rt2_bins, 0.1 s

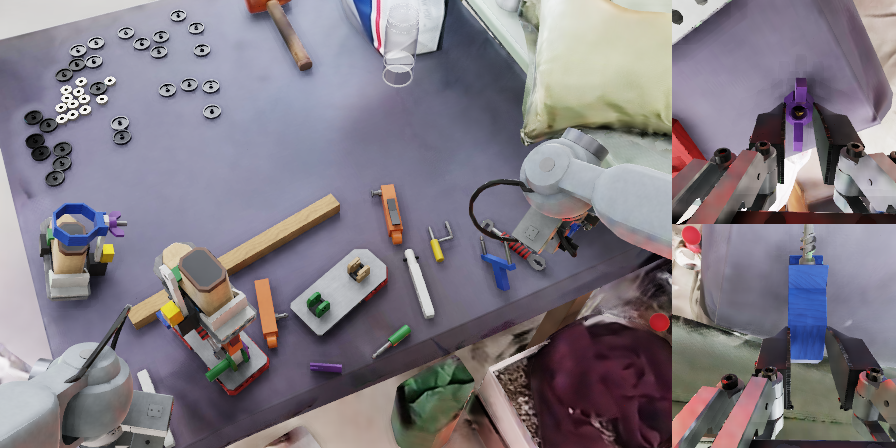R 519 -562 99, 21 -51 -83, 92 39 -1, 24. L 487 231 15, 10 15 -98, -88 48 -1, 19. Camera 107 52 1030, 50 -23 -84, -42 -91 0

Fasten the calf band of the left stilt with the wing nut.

0 119 132 129 128 128 128 229 126 128 137 128 129 128 240
